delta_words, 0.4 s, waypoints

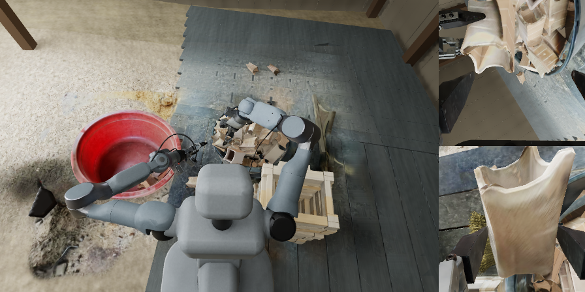R 54 1184 727, -35 93 -7, 22 15 96, 66. L -73 1171 675, 67 46 58, -54 84 -5, 93. Camera 1618, 2 86 50, 100 -2 0

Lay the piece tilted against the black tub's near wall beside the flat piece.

R left 23 near 3 cw 1 close 32 L right 9 up 24 away 1 tipaway 5 cw 3 open 1
